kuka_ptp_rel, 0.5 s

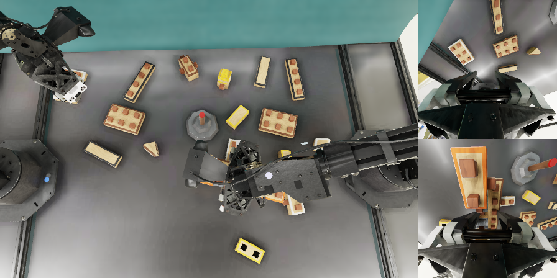R joints 9 11 19 -14 56 32, -17 -75 70, 19 10 -98, 95 -28 16, 45. L joints 47 -19 37 1 71 -2, 182 297 146, 2 -1 -100, -65 -76 -1, 50. Camera -120 -7 704, 29 -2 -96, -3 -100 1

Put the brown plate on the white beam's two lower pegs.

R: PTP_REL {A1 -0.16, A2 0.74, A3 0.68, A4 -0.24, A5 -1.47, A6 0.27}
R: GRIP(0.0)
L: GRIP(49.9)
